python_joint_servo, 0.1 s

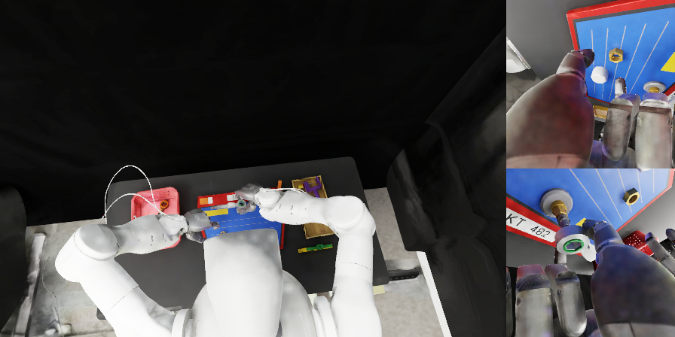R joints 91 -20 -32 77 -75 -11 -14, 464 15 91, -9 27 -96, -98 -18 4, 38, tips -52 -71 198, -49 -119 198, -26 -77 96, -8 -80 90, 10 -87 79. L joints 119 -40 -71 100 -95 -27 10, 351 161 101, -12 -12 -99, 73 -68 0, 46, tips -51 69 196, -50 125 197, -25 79 99, -6 81 93, 14 87 83. Camera 62 -8 1295, 43 -3 -90, -9 -100 -1
right.servo_j([1.589, -0.351, -0.561, 1.350, -1.301, -0.198, -0.248])
right.gripper.move(0.038)
right.move_thumb(-0.052, -0.071, 0.198)
right.move_index(-0.049, -0.119, 0.198)
right.move_middle(-0.026, -0.077, 0.096)
right.move_ring(-0.008, -0.080, 0.090)
right.move_little(0.010, -0.087, 0.079)
left.servo_j([2.076, -0.696, -1.244, 1.743, -1.664, -0.475, 0.170])
left.gripper.move(0.046)
left.move_thumb(-0.051, 0.069, 0.196)
left.move_index(-0.050, 0.125, 0.197)
left.move_middle(-0.025, 0.079, 0.099)
left.move_ring(-0.006, 0.081, 0.093)
left.move_little(0.014, 0.087, 0.083)

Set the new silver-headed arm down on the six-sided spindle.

right.servo_j([1.606, -0.295, -0.611, 1.345, -1.373, -0.206, -0.319])
right.gripper.move(0.000)
left.gripper.move(0.045)
